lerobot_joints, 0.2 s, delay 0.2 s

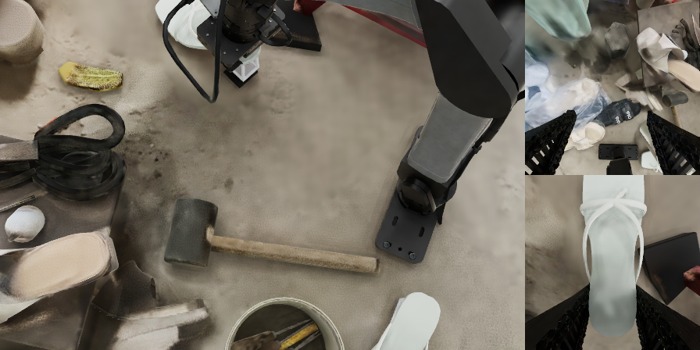R joints -12 97 67 -50 2 9, 324 -309 66, 14 -8 -99, -39 -92 2, 51. L joints 12 76 99 -85 6 10, 268 273 313, 48 0 -88, 1 -100 1, 94. Camera 148 27 761, 9 -24 -97, -92 -40 1
{"right_j1.pos": -12.4, "right_j2.pos": 97.5, "right_j3.pos": 66.8, "right_j4.pos": -50.1, "right_j5.pos": 2.4, "right_j6.pos": 9.5, "right_grip.pos": 54, "left_j1.pos": 12.4, "left_j2.pos": 75.9, "left_j3.pos": 99.2, "left_j4.pos": -85.0, "left_j5.pos": 6.3, "left_j6.pos": 9.7, "left_grip.pos": 100}

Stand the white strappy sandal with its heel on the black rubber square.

{"right_j1.pos": -12.4, "right_j2.pos": 98.4, "right_j3.pos": 65.3, "right_j4.pos": -47.6, "right_j5.pos": 2.3, "right_j6.pos": 9.4, "right_grip.pos": 9, "left_j1.pos": 12.4, "left_j2.pos": 75.9, "left_j3.pos": 99.2, "left_j4.pos": -85.0, "left_j5.pos": 6.3, "left_j6.pos": 9.7, "left_grip.pos": 100}
